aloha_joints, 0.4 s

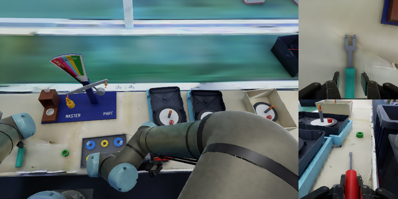R joints 142 -71 131 -104 -130 -31, 188 -97 20, 17 -83 -53, -98 -20 0, 22. L joints 113 -98 142 -134 -90 -167, 242 525 53, 0 0 -100, 19 -98 0, 43. Camera 4 1 799, 53 -5 -85, -3 -100 4
[1.976, -1.717, 2.473, -2.331, -1.570, -2.915, 0.49, 2.482, -1.240, 2.285, -1.823, -2.278, -0.540, 0.25]

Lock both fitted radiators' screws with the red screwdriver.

[1.976, -1.717, 2.473, -2.331, -1.570, -2.915, 0.48, 2.292, -1.659, 2.345, -1.905, -2.131, -0.950, 0.00]
